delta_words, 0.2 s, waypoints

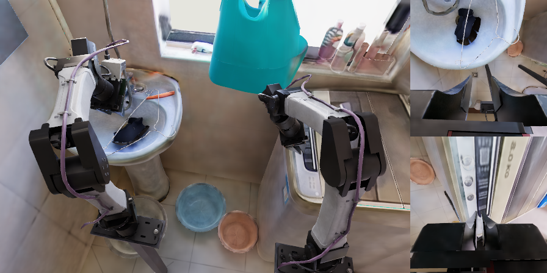R 309 716 477, 55 82 14, 83 -54 -13, 8. L -283 615 557, 10 87 48, 98 0 -19, 40. Camera 1288, 0 80 59, 100 0 0

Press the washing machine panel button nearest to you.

R left 2 up 6 away 13 tipaway 1 ccw 2 tipleft 6 close 2 L right 0 tipaway 0 close 1
